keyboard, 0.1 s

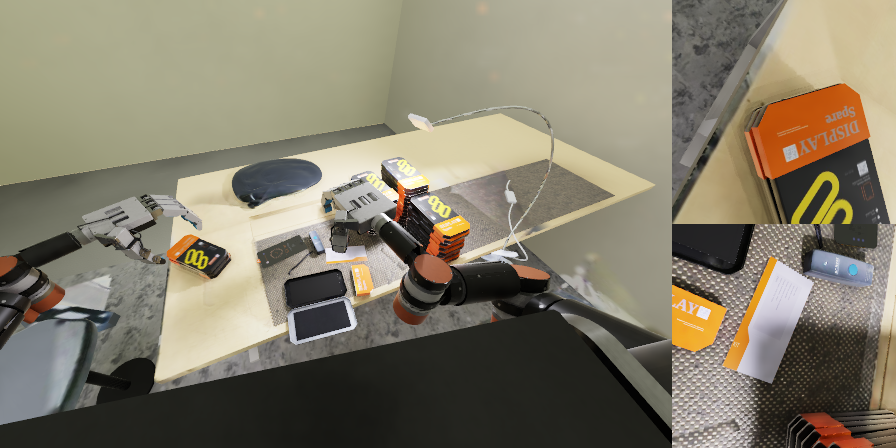R 12 485 411, -2 100 1, -8 1 -100, 116, tips -101 -41 148, -147 -179 139, -119 -197 137, -89 -213 135. L -499 541 411, 0 100 1, 15 -1 99, 112, tips -103 45 145, -138 177 141, -110 194 139, -78 205 138. Base. Head -11 49. Camera 648, 0 74 68, 100 0 0

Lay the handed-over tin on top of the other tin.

L> r4 s4 z4 B 0 0 0.1
